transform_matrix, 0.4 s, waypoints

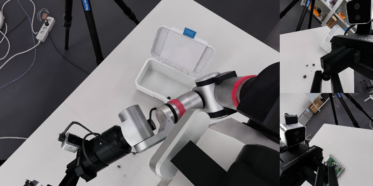R 292 168 290, 38 85 -36, 59 -52 -62, 6. L 278 183 273, 27 -92 -30, -68 -40 61, 14. Camera 151 19 940, 19 -24 -95, -78 -62 0
right matrix: 0.715 0.585 0.381 0.292 -0.027 -0.522 0.852 0.168 0.698 -0.620 -0.358 0.290; gripper: 0.006
left matrix: 0.677 -0.685 0.268 0.278 -0.043 -0.401 -0.915 0.183 0.734 0.608 -0.301 0.273; gripper: 0.014

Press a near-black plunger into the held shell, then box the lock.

right matrix: 0.686 0.603 0.406 0.289 -0.040 -0.527 0.849 0.168 0.726 -0.599 -0.338 0.289; gripper: 0.000
left gripper: 0.000
